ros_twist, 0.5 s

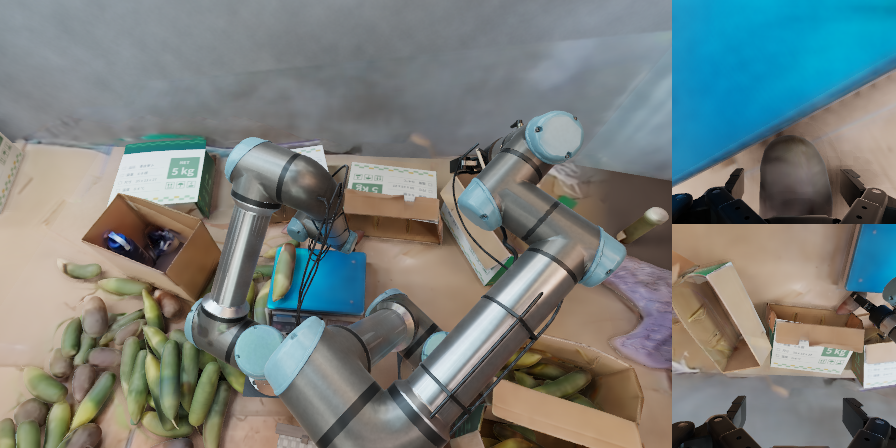R 377 -267 629, 50 1 -86, -2 100 0, 88. L 467 32 35, -20 -35 -91, 47 78 -41, 88. Camera -160 30 1272, 51 3 -86, 4 -100 -1

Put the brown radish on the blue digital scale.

right_twist: {linear: {x: 0.000, y: 0.000, z: 0.000}, angular: {x: 0.00, y: 0.00, z: 0.00}}
right_gripper: {position: 0.088}
left_twist: {linear: {x: 0.030, y: -0.016, z: -0.005}, angular: {x: 0.33, y: -0.27, z: 0.06}}
left_gripper: {position: 0.088}
